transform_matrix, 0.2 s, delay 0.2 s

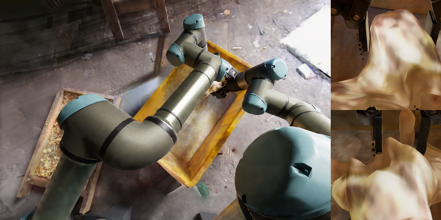R 677 -243 201, 13 40 -91, 85 -52 -11, 60. L 726 -175 215, -29 -29 -91, -85 51 11, 31. Camera 353 -44 967, 25 8 -96, 7 -100 -6
right matrix: 0.514 0.848 0.129 0.677 0.754 -0.518 0.404 -0.243 0.409 -0.110 -0.906 0.201; gripper: 0.060
left matrix: -0.437 -0.851 -0.292 0.726 -0.807 0.514 -0.291 -0.175 0.398 0.108 -0.911 0.215; gripper: 0.031

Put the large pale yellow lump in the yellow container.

right matrix: 0.518 0.845 0.132 0.678 0.749 -0.522 0.408 -0.245 0.414 -0.112 -0.903 0.198
left matrix: -0.445 -0.846 -0.293 0.727 -0.803 0.522 -0.289 -0.181 0.397 0.107 -0.911 0.212; gripper: 0.030
